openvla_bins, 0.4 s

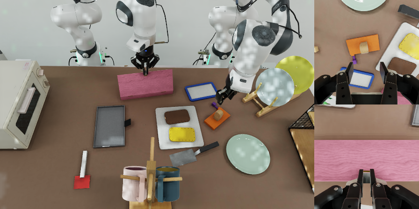R -56 -158 1047, -2 65 76, -98 13 -13, 13. L 286 -20 922, -7 53 85, -87 39 -31, 54. Camera 894, 3 -59 -81

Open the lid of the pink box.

130 136 116 157 125 132 0 125 152 160 120 117 105 159
